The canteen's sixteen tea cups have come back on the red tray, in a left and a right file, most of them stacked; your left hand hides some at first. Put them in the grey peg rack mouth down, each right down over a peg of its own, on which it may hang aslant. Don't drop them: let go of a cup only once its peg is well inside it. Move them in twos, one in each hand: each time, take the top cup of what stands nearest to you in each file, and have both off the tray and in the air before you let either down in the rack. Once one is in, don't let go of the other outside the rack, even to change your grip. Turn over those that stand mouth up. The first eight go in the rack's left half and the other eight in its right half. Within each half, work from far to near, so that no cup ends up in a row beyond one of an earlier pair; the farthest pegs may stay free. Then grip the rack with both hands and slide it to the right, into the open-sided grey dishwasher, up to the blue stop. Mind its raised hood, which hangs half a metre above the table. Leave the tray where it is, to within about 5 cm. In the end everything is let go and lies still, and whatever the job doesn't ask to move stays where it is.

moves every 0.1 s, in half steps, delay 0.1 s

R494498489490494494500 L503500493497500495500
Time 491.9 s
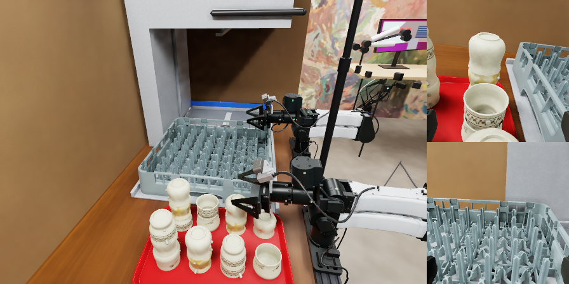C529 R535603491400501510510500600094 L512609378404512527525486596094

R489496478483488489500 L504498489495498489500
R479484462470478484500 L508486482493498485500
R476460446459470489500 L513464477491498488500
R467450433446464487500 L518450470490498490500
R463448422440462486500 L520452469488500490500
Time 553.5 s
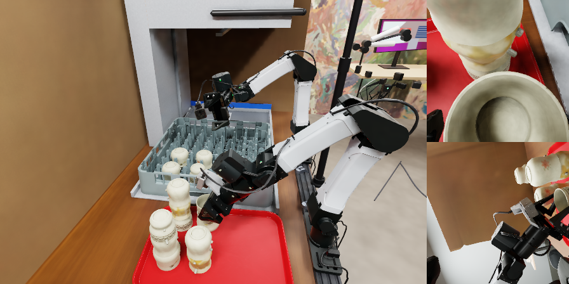C529 R495583440465510407528596500090 L490630380436572525537501593084

L499496504
L499496504
L497496503
L496496501
L498496500
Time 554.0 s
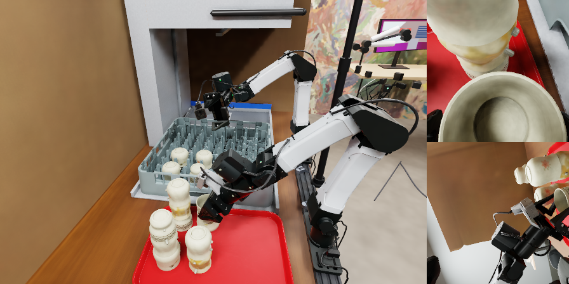C529 R495583440465510407528596500090 L490631381436573526538501592084

L496496501
L496496501
L498496500500500502460
L498496500500500502460
L498496500500500502460
L498496500500500502460
L498496500500500502460
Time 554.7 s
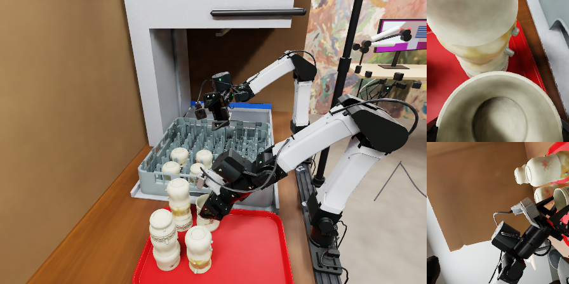C529 R495583440465510407528596500090 L490631381436573526538501592067

L498496500
L498496500
L498486500501500504490
L498476500502498508490
L498454500503498514490
L498432500507498521490
L500416500508496527490
L504412499510496527490
L514418515530492518490
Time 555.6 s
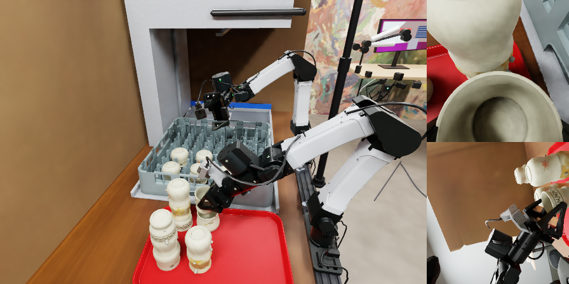C529 R495583440465510407528596500090 L489618381426562527538505593067

L523426532551488507490
L524434554572488501490
L523438569588490499490
L519450578599494493490
L522464581603498486490
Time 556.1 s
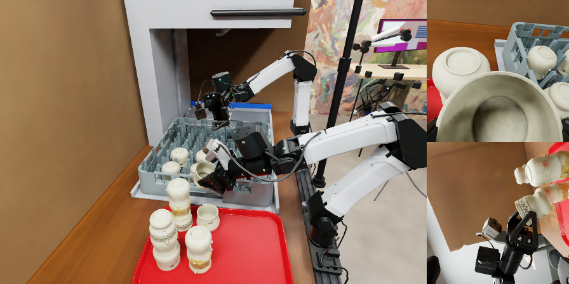C529 R495583440465510407528596500090 L489601390417537541532473591067

L518470582606504477490
L515474581607508473490
L510484576603512467490
L512494573600516462490
L510498563592520460490
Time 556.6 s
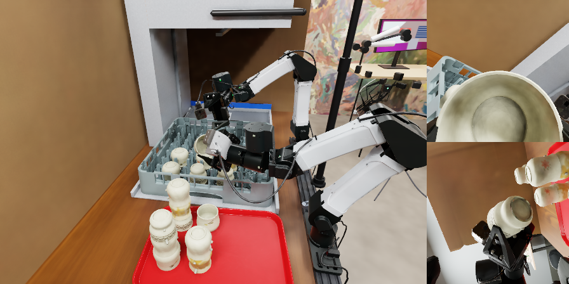C529 R495583440465510407528596500090 L489587407420501560538424552067

L506500554583520459490
L503506540570518462490
L501508534558518467490
L501518516537510472490
L501522506520506477490
